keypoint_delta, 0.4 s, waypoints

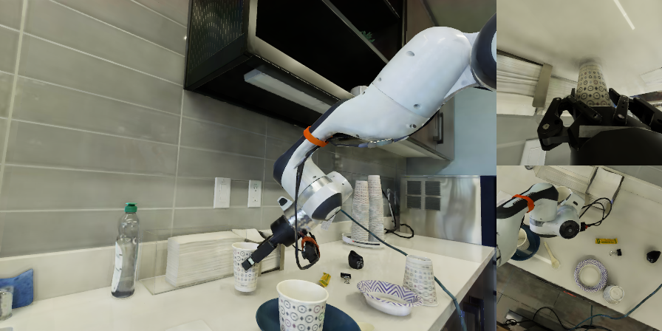R 14 217 700, -69 70 19, -27 0 -96, 77. Camera 295, 0 -8 100, 100 -6 0

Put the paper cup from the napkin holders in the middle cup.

R503476496502502503502502493
